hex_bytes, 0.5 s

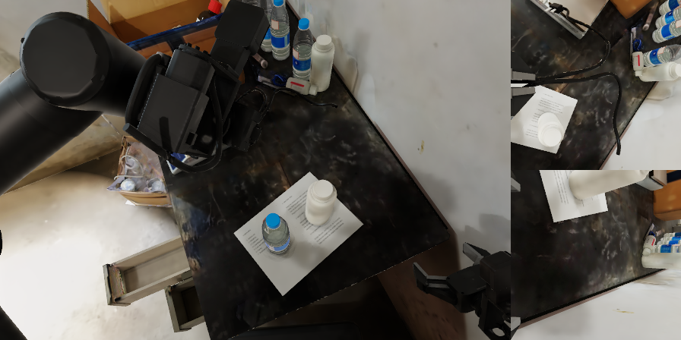R 305 704 126, -26 57 78, 94 -1 33, 107. L -58 416 271, 20 90 39, 88 2 -48, 8. Camera 832, -10 89 44, 99 11 0

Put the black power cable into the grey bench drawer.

8008008008008008000005FD54C7AE64C72DC17FFF
